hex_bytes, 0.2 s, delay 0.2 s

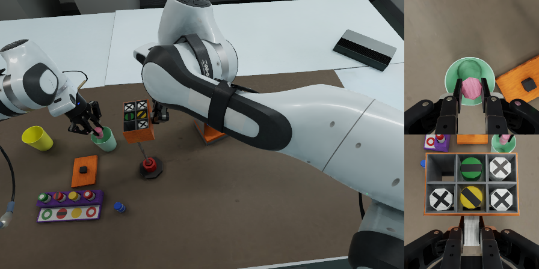R -137 536 376, -35 93 -8, -18 2 98, 19. L -381 689 429, 22 97 -11, -34 -3 -94, 26. Camera 810, 0 86 51, 100 0 0

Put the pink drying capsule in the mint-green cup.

800800800800800800FFF7E980085C806806805FF0
